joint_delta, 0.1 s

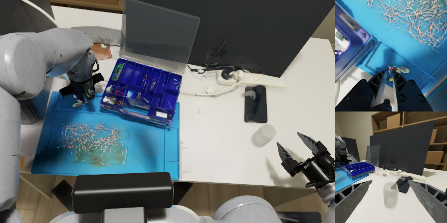R joints 52 61 -34 -87 39 -1 71, 276 -494 147, 92 37 -14, 37 -93 0, 82. L joints -16 -89 76 -63 -37 -29 -37, 501 141 13, 0 0 -100, -51 86 0, 12. Camera 1 0 843, 47 -16 -87, -7 -99 14

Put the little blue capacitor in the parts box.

R500500500500500500500501 L502500501506501496500501
